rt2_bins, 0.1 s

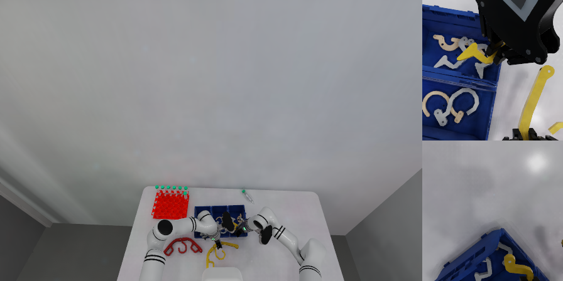R 406 -94 99, 21 27 -94, -79 62 0, 7. L 351 3 74, 4 -17 -98, -97 -24 0, 12. Camera -58 28 1317, 68 1 -73, -1 -100 -2

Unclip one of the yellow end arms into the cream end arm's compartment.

0 135 129 124 127 128 126 255 128 127 129 128 128 135 255
